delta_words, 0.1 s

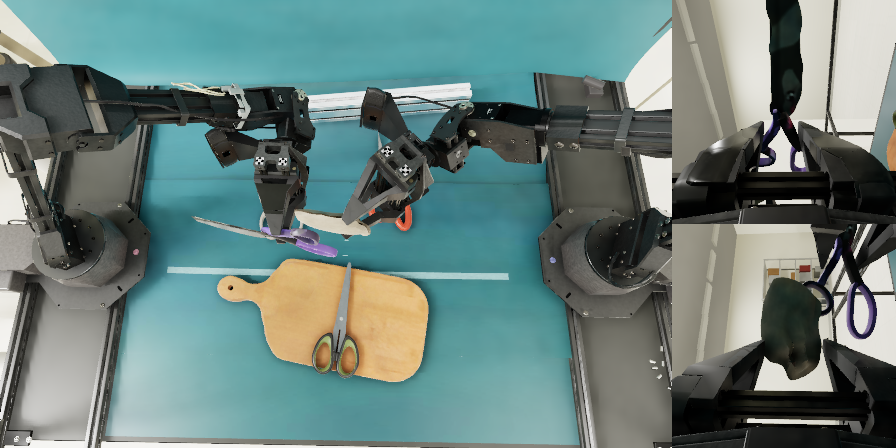R 12 512 157, -77 -1 -64, 0 100 -2, 52. L -87 562 159, -7 -7 -100, 5 100 -7, 31. Camera 806, -1 96 29, 100 1 0

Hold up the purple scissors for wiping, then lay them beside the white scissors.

R right 1 down 2 away 13 tipaway 0 close 40 L right 0 tipaway 0 close 31
